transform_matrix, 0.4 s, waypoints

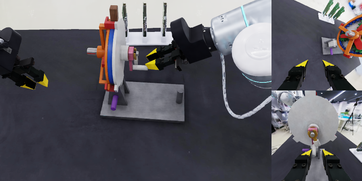R 688 -36 167, 13 86 -50, 99 -15 0, 27. L 622 272 171, 18 -43 -89, -19 -90 40, 39. Camera 128 17 686, 66 0 -75, -4 -100 -3
right matrix: 0.074 0.988 0.134 0.688 0.490 -0.153 0.858 -0.036 0.869 0.002 -0.495 0.167; gripper: 0.027
left matrix: 0.965 -0.189 0.180 0.622 -0.096 -0.899 -0.428 0.272 0.242 0.396 -0.886 0.171; gripper: 0.039

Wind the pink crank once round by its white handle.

right matrix: 0.077 0.988 0.134 0.679 0.486 -0.154 0.860 -0.023 0.871 -0.001 -0.492 0.158; gripper: 0.028
left matrix: 0.965 -0.189 0.180 0.622 -0.096 -0.898 -0.429 0.272 0.243 0.397 -0.885 0.172
